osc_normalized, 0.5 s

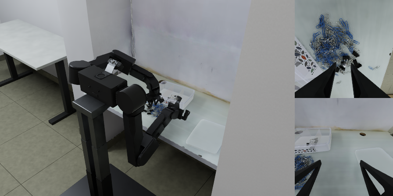R 443 -231 120, 93 0 -36, 0 -100 1, 99. L 430 3 60, 1 0 -100, -98 22 -1, 38. Camera -818 -1002 1214, 63 53 -56, 65 -76 0

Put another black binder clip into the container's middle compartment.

[0.000, 0.000, 0.000, 0.000, 0.000, 0.000, -0.99, 0.000, -0.001, -0.102, 0.000, 0.002, 0.004, 0.23]
